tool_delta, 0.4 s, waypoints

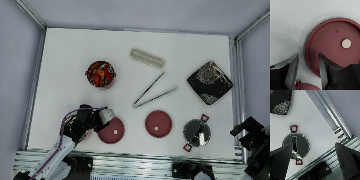R 450 752 -21, 40 77 50, 78 0 -63, 89. L -159 967 46, 59 76 27, 45 -3 -89, 39. Camera 1009, 0 98 21, 100 0 0

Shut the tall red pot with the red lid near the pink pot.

R497499499500499500501 L490494519503502501499
